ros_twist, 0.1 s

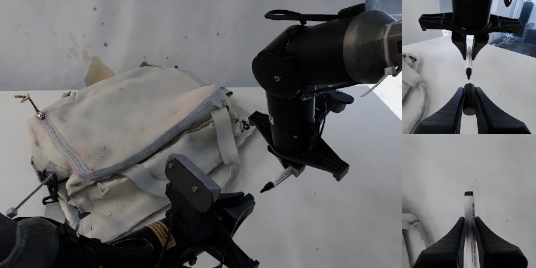R 326 -179 114, 20 -27 -94, -79 -62 1, 12. L 247 -81 114, 60 -76 -25, -78 -62 1, 14. Camera -2 -25 449, 78 1 -63, 0 -100 -1

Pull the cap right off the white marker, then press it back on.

right_twist: {linear: {x: 0.000, y: 0.000, z: 0.000}, angular: {x: 0.00, y: 0.00, z: 0.00}}
right_gripper: {position: 0.000}
left_twist: {linear: {x: 0.000, y: 0.000, z: 0.000}, angular: {x: 0.00, y: 0.00, z: 0.00}}
left_gripper: {position: 0.000}
